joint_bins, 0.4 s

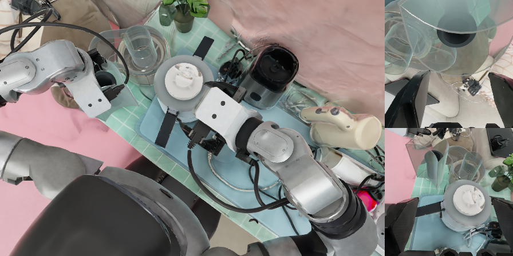R joints -85 -53 25 -28 89 70 20, 204 40 318, 5 82 -57, 99 5 15, 74. L joints 99 87 111 -43 -3 1 -81, 151 279 225, 14 28 -95, -89 46 0, 58. Camera 100 -26 765, 15 11 -98, 59 -81 0

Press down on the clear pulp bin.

done
